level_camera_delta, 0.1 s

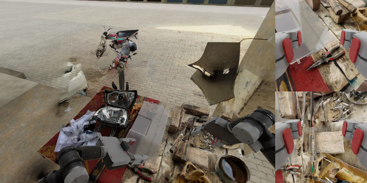R 397 722 436, -4 92 38, 83 24 -50, 106. L 7 734 369, 58 71 40, 56 1 -83, 106. Base. Camera 903, 0 63 77, 100 0 0

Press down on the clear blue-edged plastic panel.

R500500500 L500500500500500500499 B510502506
